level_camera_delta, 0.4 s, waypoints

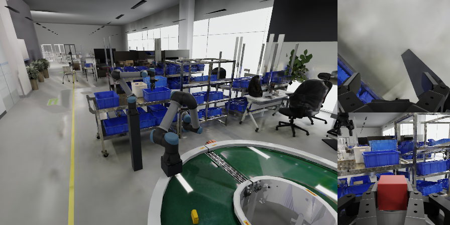R 155 734 1934, -15 2 99, 99 4 14, 33. L -228 620 2465, 2 100 0, -24 0 -97, 85. Camera 1084, 0 37 93, 100 0 0

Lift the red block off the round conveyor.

R426508517504485496467 L500500500
